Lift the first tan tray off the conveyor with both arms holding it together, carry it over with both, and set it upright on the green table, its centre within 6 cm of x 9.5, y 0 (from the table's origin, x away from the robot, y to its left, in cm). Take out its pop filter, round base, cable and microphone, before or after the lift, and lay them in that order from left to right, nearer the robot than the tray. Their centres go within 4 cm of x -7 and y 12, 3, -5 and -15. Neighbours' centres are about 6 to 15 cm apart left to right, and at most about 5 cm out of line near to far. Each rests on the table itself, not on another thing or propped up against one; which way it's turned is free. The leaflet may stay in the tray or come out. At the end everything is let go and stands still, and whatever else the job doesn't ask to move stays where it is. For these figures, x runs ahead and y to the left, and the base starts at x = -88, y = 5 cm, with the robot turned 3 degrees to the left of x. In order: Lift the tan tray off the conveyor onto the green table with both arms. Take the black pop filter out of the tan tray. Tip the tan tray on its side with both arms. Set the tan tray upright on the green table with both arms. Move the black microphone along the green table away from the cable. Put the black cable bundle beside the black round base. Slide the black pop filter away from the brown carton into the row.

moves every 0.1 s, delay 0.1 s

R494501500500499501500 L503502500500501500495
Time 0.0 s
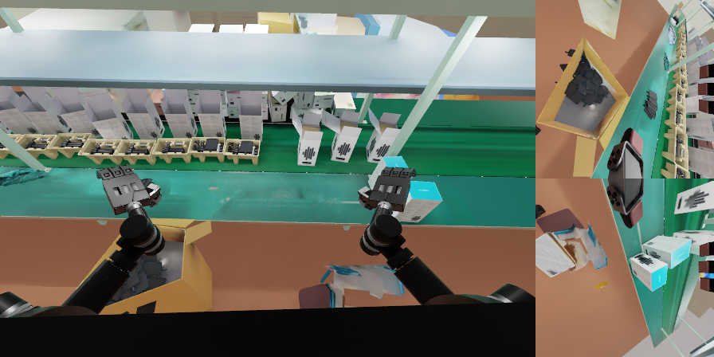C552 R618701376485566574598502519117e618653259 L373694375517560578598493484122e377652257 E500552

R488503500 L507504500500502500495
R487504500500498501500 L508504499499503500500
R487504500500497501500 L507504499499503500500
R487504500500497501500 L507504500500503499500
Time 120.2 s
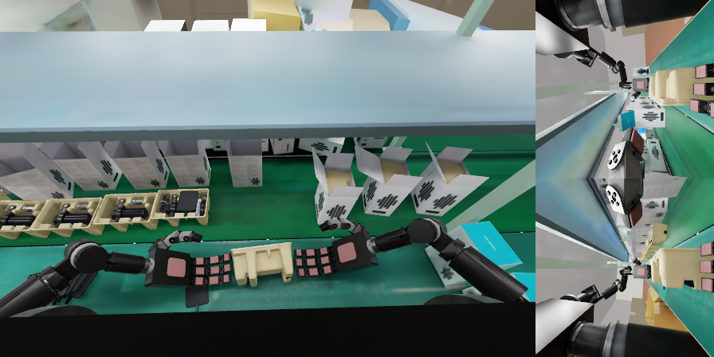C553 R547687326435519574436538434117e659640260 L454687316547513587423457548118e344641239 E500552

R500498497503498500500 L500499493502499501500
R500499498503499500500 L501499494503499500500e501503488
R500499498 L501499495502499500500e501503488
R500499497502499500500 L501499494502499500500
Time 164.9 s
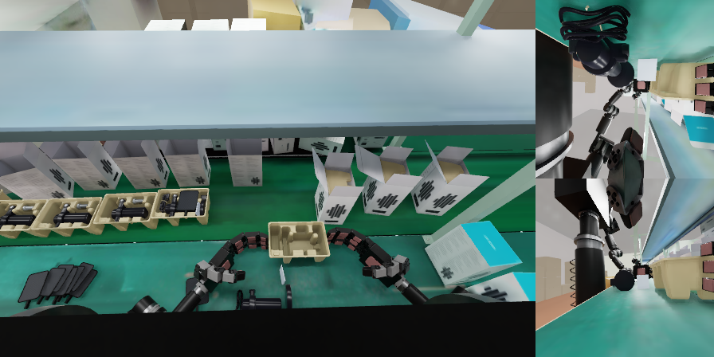C553 R579699305442423526428564529117e653648233 L490700302555420525430440461118e395655227 E500552

R499503496 L501503497
R500503497501500500500 L501502497
R500503497 L500503497501500500500
R499503497 L501503497
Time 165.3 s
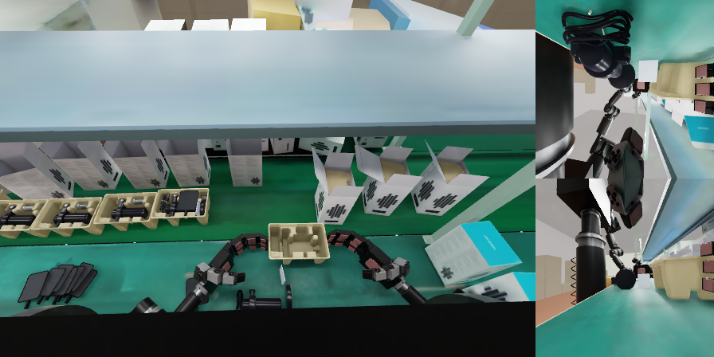C553 R579701303442423525428563530117e651649233 L490702300555420524430440461118e397655227 E500552

R499502497 L501502498
R501501499 L499500499
R502500500 L498500500
R502500500 L498500500
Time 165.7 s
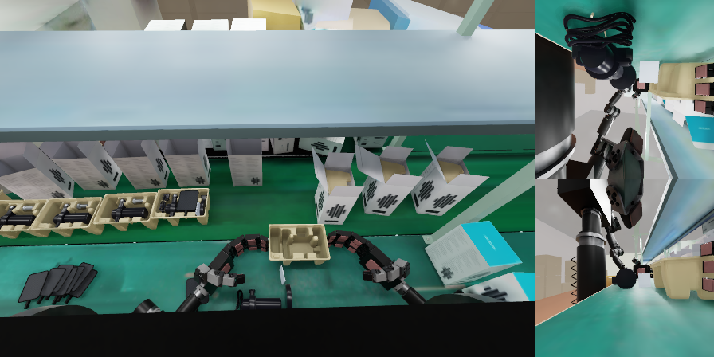C553 R579701303442422524428563530117e651649233 L490702300555420523430441460118e397655228 E500552

R502500499 L498500500
R502500499 L498500499
R502500500 L498500499
R502501500 L498500500
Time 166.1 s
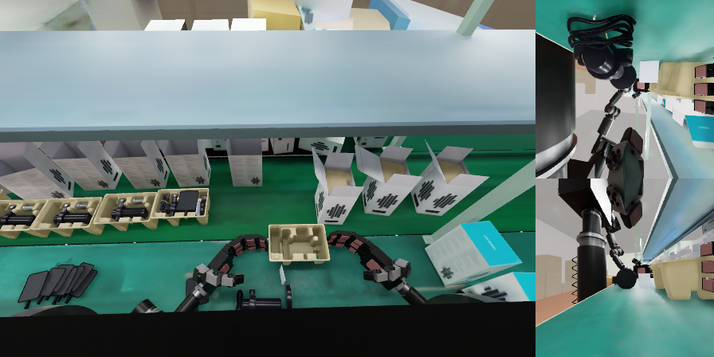C553 R580701303442422524428563530117e651649233 L489702300555420523430441460118e397655227 E500552

R502501500 L498500500
R502500500 L498500500
R502500500 L498500500
R502500500 L498500500
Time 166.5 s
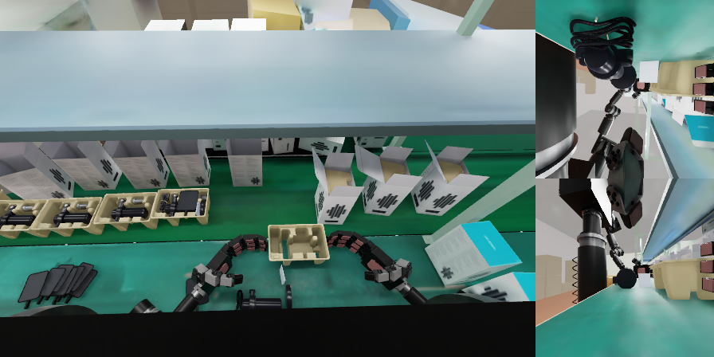C553 R581701303442422524428563530117e651649233 L489702300555420523430441460118e396655227 E500552

R502500500 L498500500
R502500500 L498500500
R502500500 L498501500
hold
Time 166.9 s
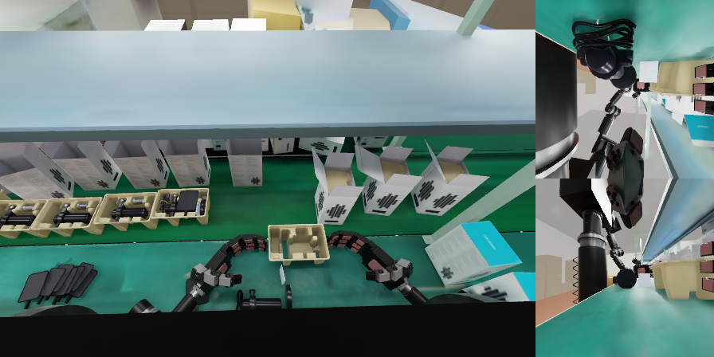C553 R582701303442422524428563530117e652648233 L488701300555420523430441460118e394655226 E500552

hold
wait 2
R510486500 L496485500
R519472501 L493470500
R522471499 L490467498
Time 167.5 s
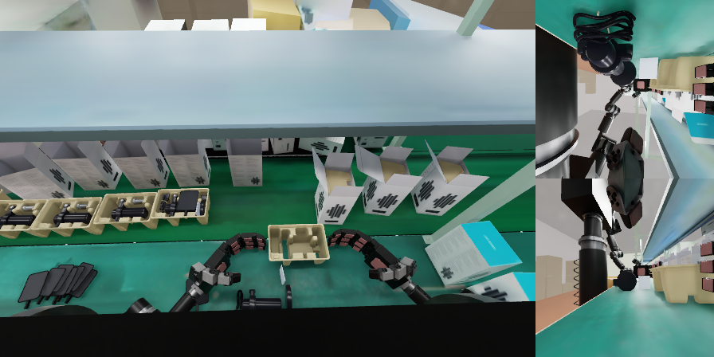C553 R583698303442422524428563530117e655647232 L487699300555420523430441460118e391655224 E500552

R521474497 L490467498
R515482496 L492481498504500503500
R511489497 L493495498507500506500
R509491497 L493499499506500507500
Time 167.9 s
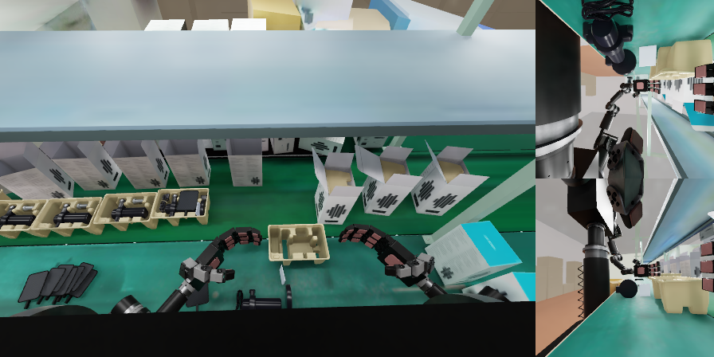C553 R592687302442422524428563530117e668640225 L483686299558421520432440458118e379654216 E500552

R507494498 L495499500504500505500
R507494496 L494498500506501506500
R509493495 L493498499508501509500
R509494496 L493499499507500507500
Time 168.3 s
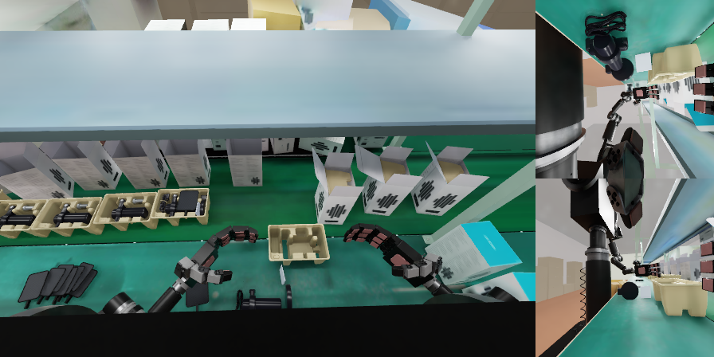C553 R596683301442422524428563530117e672637223 L481685299566426513439437453118e375653215 E500552

R508495495 L493499499507500507494
R509494494 L492498499508500510494
R508495495 L493497499507500507500
R508495495 L493498499507501507500
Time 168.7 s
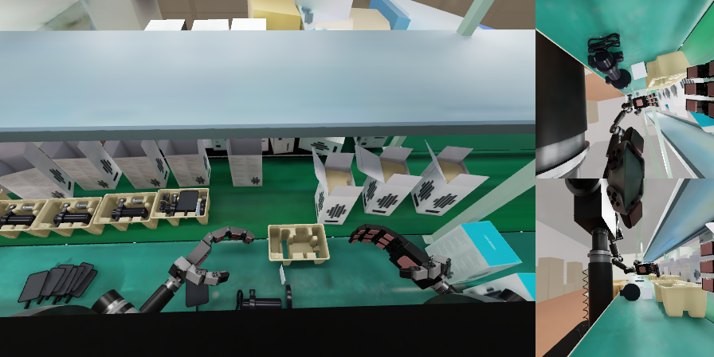C553 R599681299442422524428563530117e675634221 L478685298575434505447435446112e371652212 E500552

R509494494 L492498498508501510500
R507495495 L493498499506500507500
R508495495 L494499499507500507496
R510494494 L492498499509500510500
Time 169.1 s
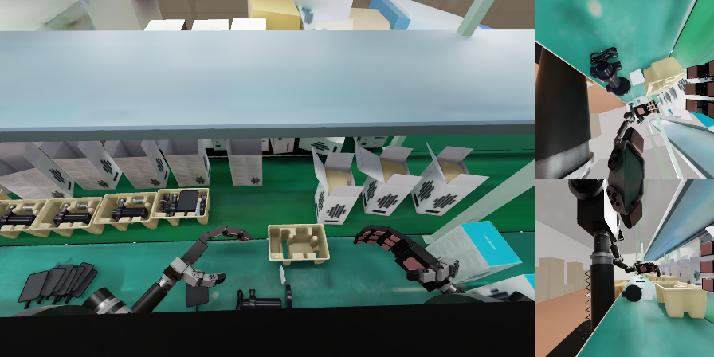C553 R603678297442422524428563530117e678631219 L475684297583445498455435439109e366650210 E500552

R507496495 L493498499506500507500
R507496495 L494498499506501507494
R509494494 L492498499509501510493
R508495495 L493498499507500507500
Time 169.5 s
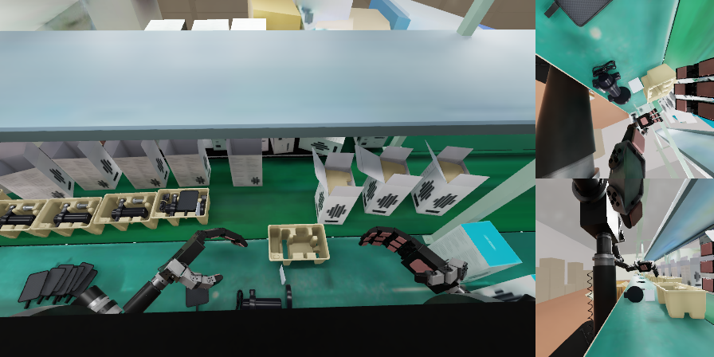C553 R606676295442422524428563530117e680629217 L472683297589456492462436433100e362649209 E500552

R508495495 L494498498506500507500
R509494494 L493498498508501510500
R508495495 L494498499507501507500
R508495495 L493499499507500507500e497497493
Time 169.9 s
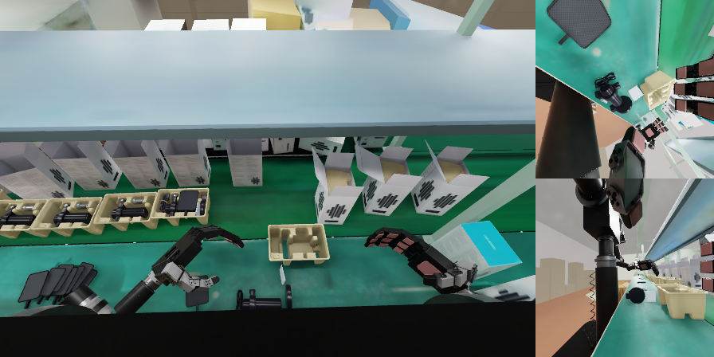C553 R610673292442422524428563530117e683626215 L469682296595471487471440425100e358647206 E500552

R509494494 L492499499508500509500
R507496495 L494498499507500507500
R506496495 L497504499508500508500
R507495493 L498510499510501511500
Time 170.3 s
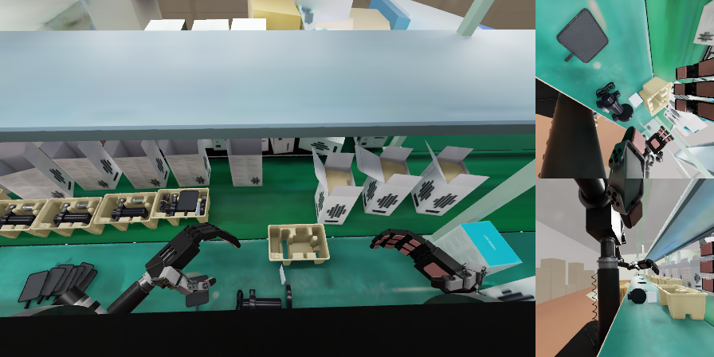C553 R613671290442422524428563530117e685623213 L466682296598486484479446418100e357646204 E500552

R508495492 L498511499510501512494
R508495492 L498511499511500512494
R508495492 L499510498511500512500
R508495492 L500511498510501512500
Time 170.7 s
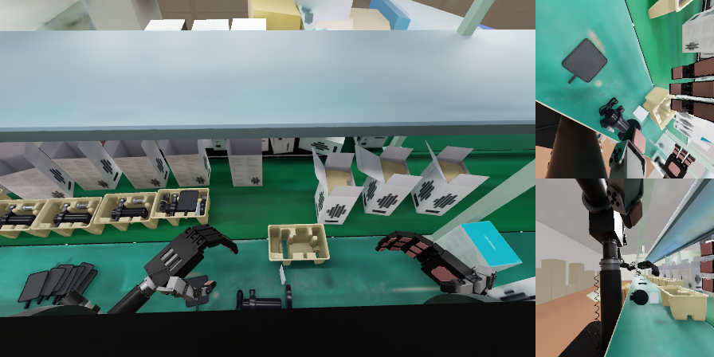C553 R617668287442422524428563530117e687620211 L465687295598508483488457411094e358645201 E500552

R508495491 L499511498510501512493
R507495492 L499510498510500511493
R504497496 L500506499506500506500
R504498496 L500506499505501505500
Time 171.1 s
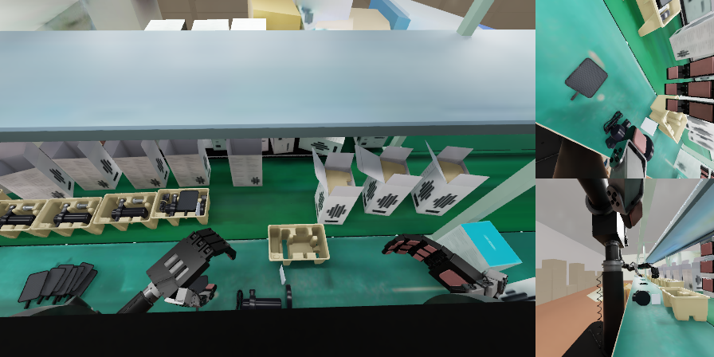C553 R620666284442422524428563530117e689617209 L464691295595527485494468405087e361646198 E500552

R505496494 L499508499508501508500
R505497495 L500507499506500507500
R505498495 L500506499505500507493
R505497495 L499506499506500507493
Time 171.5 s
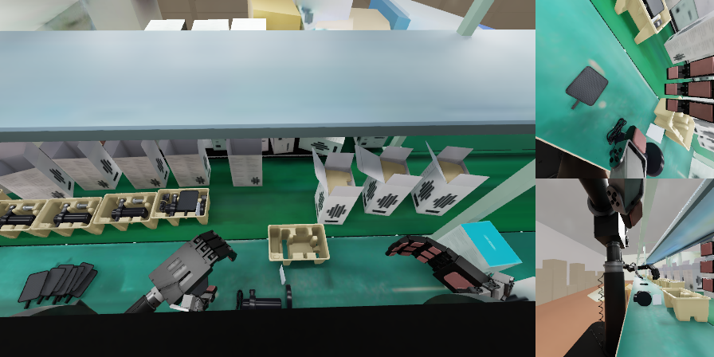C553 R622665282442422524428563530117e690615208 L464694294591540487496477403083e363646196 E500552

R504497496 L500506499506500506500
R503498497 L500506499505500505500
R503498497 L500505499504501504493
R503498497 L499504499503501504494
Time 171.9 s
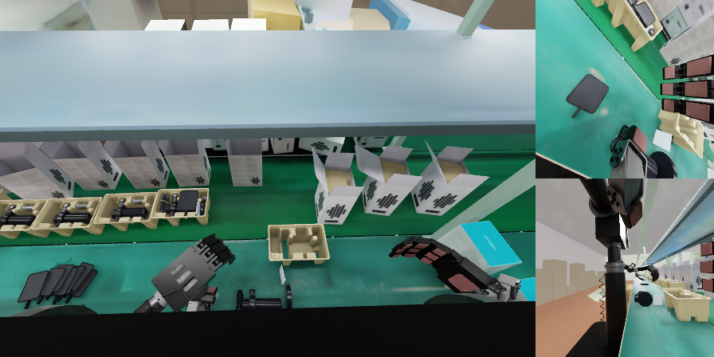C553 R624663280442422524428563530117e691613207 L464697294587549491498485401076e367646193 E500552

R503499497e498501496 L499504499503500504500e510500491
R503499497 L500504500504500504500e514500489
R502499498 L500504500503500504500
R502499498 L500503499502500503500
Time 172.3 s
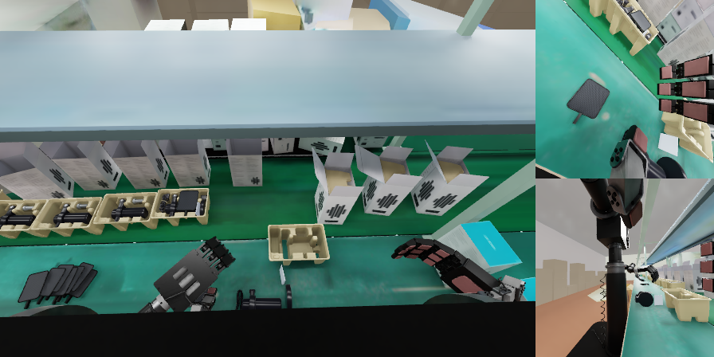C553 R625663279442422524428563530117e691612206 L463698294583555493498490400073e370646191 E500552

R502499498 L500502499502500502500
L500502500502500502500e511500492
R501499499 L500503500502500502500e512500491
R502499498 L500503500502500502500
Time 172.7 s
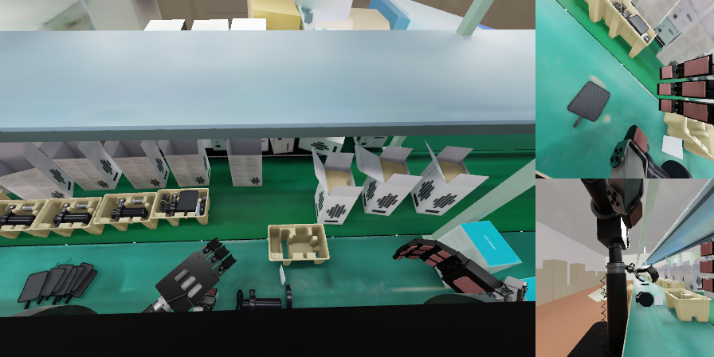C553 R626662278442422524428563530117e691612205 L463699294581558495498494400073e373646189 E500552

R502499498 L500502500502500502500
L500502499502500502500
R501500499 L500503499502500502500
R502499498 L500503500502500502500e513499492
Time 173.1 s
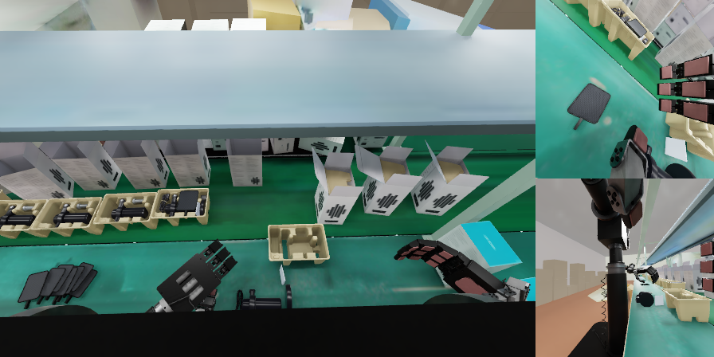C553 R626662278442422524428563530117e691611205 L463700294579561497498497400073e375645187 E500552

R502499498 L500502500502500502500e514499491
L499502500502500503500
R501499499 L499503499502500502500
R502499498 L500503499502500502500e511499494
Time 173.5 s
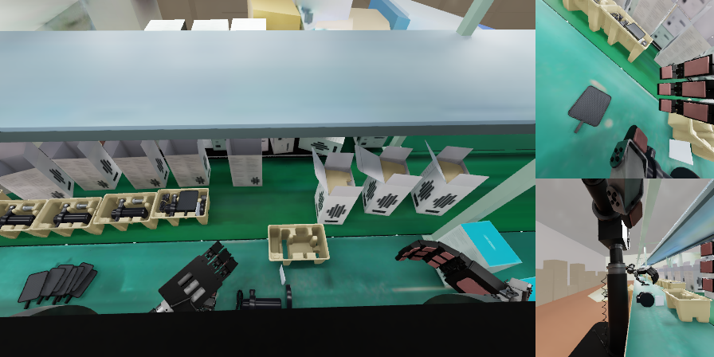C553 R627661277442422524428563530117e692610205 L463701294576564498498500400073e379645185 E500552

hold
hold
hold
hold
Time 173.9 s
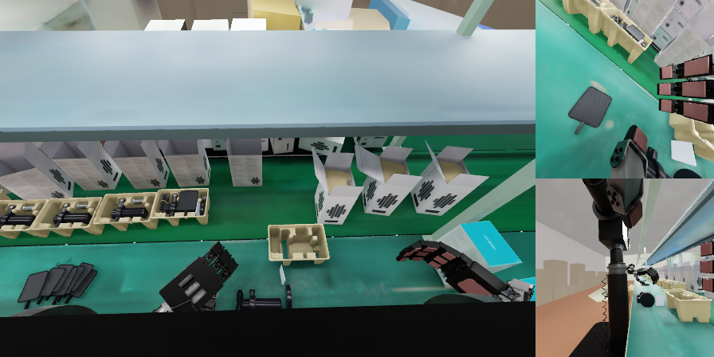C553 R627661277442422524428563530117e692610205 L463702293576566499498501400073e381645184 E500552

B498494500
B496490500
B495485500
B493482500
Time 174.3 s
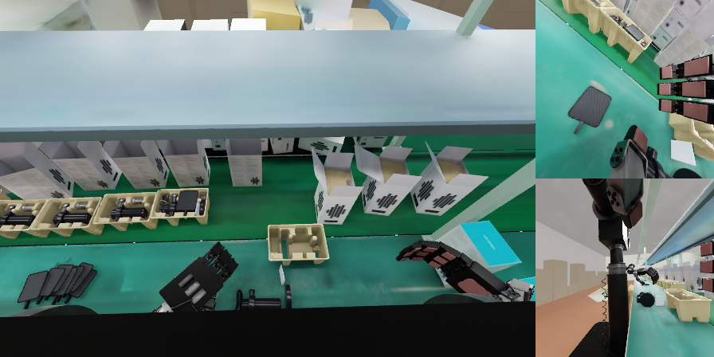C552 R624660281442422525429563530117e688609208 L460701299575566498497501400073e377644190 E500552

B492481501
B492480500
B491480500
B491480500
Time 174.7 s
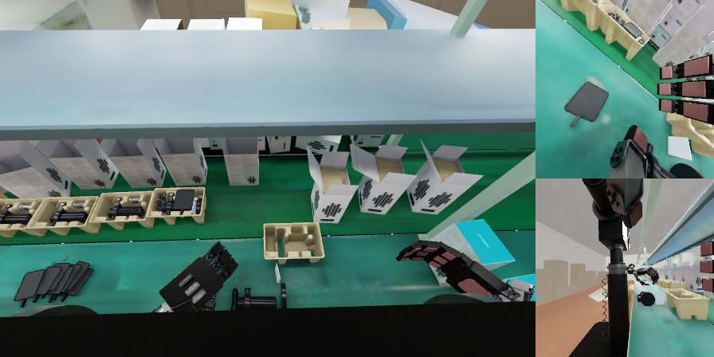C553 R625664280442422525429563531117e688613207 L461704300575566498496501400073e378647191 E500552

B491480500
B491480501
B492480501
B492480500
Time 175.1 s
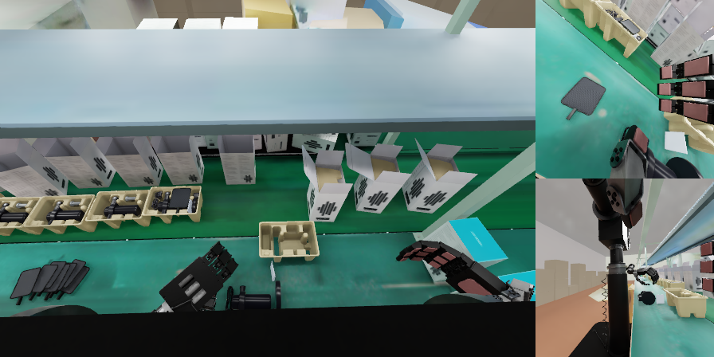C553 R627661283442422524428563530117e691610211 L462702300575566499498501400073e380645190 E500552

B492480500
B492480500
B491480500
B491480500
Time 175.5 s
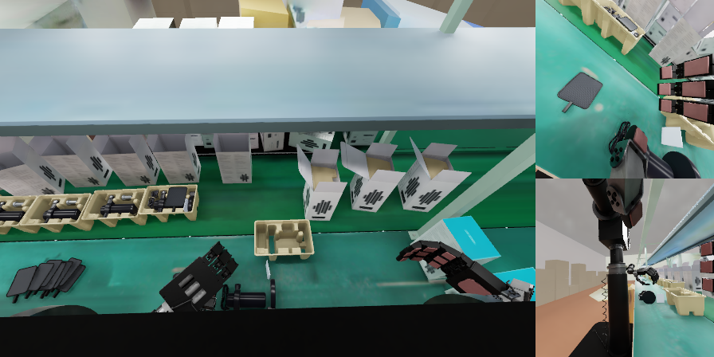C552 R622661281442422525428563530117e687610209 L458701299575566499498501400073e376644189 E500552

B491480501
B491480501
B491480500
B492479500
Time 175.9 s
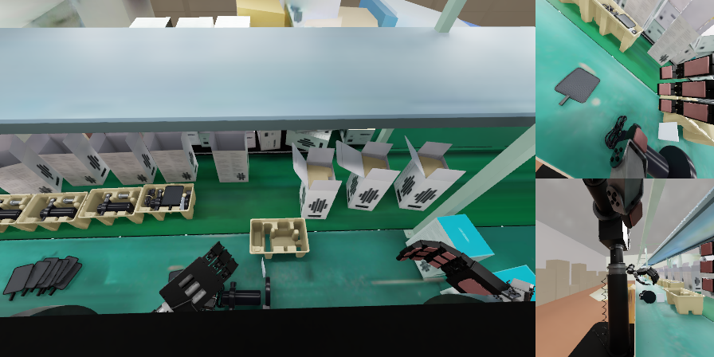C553 R623663283442422525429563531117e687613210 L459704301575566498497501400073e376647192 E500552

R501503500 B492478499
B493476499
R502505500 B495479499
R503507500e498505502 B495476500
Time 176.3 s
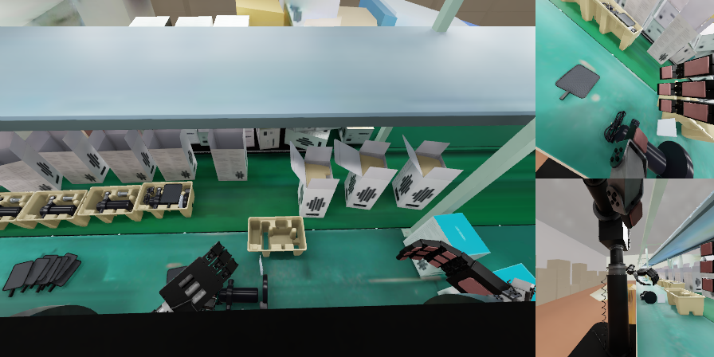C552 R622659281442422523428563531117e688609209 L459701299575566499498501400073e377644189 E500552

R504509501e497507502 B495478500
R505513501e496509503 B495481499
R507517502e495511504 B493479499
R507515503e496510504 B492478500
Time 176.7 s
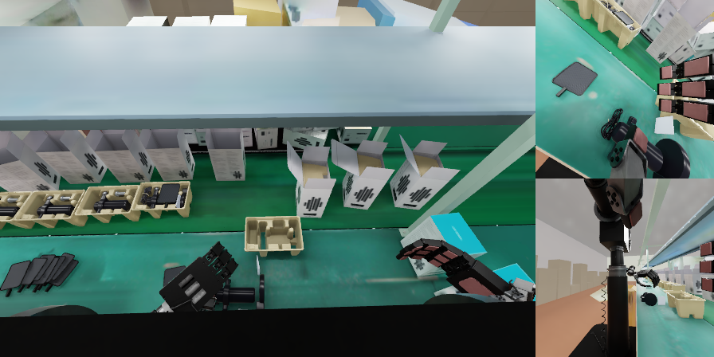C552 R620657282443421523428562531117e687608209 L458702301575566499497501400073e375645191 E500552

R511521505e495512505 B491478500
R510521504e495512505 B491477500
R513527506498502497500e493515506 B492482500
R511524504e494514506 B492482500
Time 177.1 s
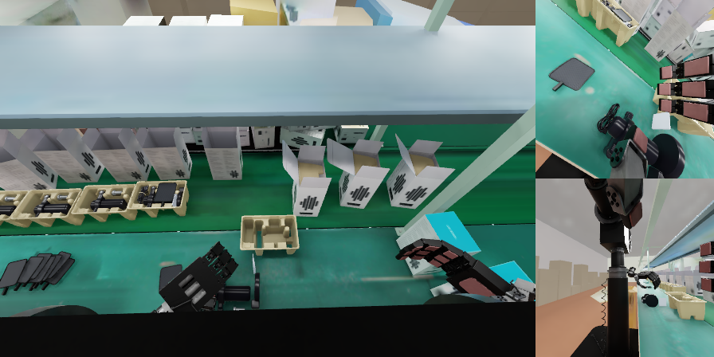C552 R622655283444421523427561531117e690607211 L461701303575566499497501400073e378644193 E500552

R511525503e493515506 B492482500
R506517505e496510504 B492481500
R512525506498501497500e494514507 B492479500
R517536510498502495500e492519509 B493481500
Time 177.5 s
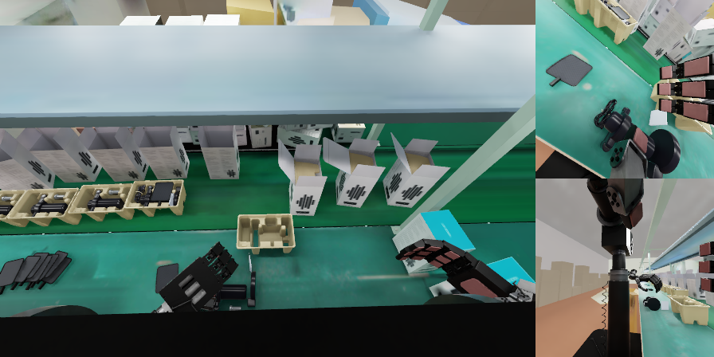C552 R619656280444420522426560530117e687607208 L457703300575566499497501400073e375646190 E500552

R502516504e495511504 B493481499
R500513504e496510504 B491477500
R501505503 B492479500
B493483501
